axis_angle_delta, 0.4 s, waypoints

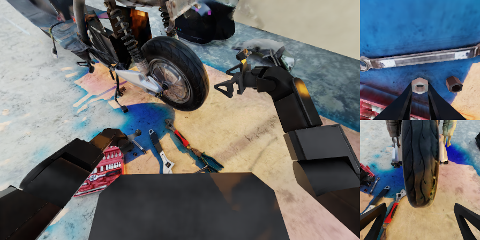R 635 -155 391, 52 70 -49, 80 -61 -1, 99. L 478 316 17, 0 0 -100, -75 -66 0, 22. Base. Camera 221 24 785, 50 -1 -87, -2 -100 0

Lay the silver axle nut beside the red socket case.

right position: 0.0 0.0 0.0; rotation: -0.02 0.89 0.46 0.1; gripper: 10.0
left position: 0.4 -0.4 0.1; rotation: -0.43 -0.75 -0.49 0.3; gripper: 0.0
base: 0.0 0.0 0.0
